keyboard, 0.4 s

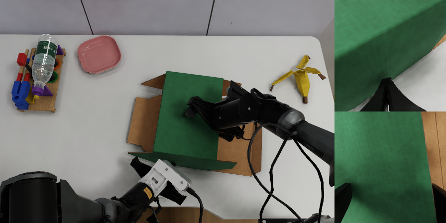R 100 746 288, -41 89 19, 81 45 -38, 92. L 20 809 180, 50 63 60, 78 -2 -63, 0. Camera 856, 1 92 39, 100 -1 0

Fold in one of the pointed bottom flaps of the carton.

R> x1 L> a33 r64 w3 k10 e13 j1
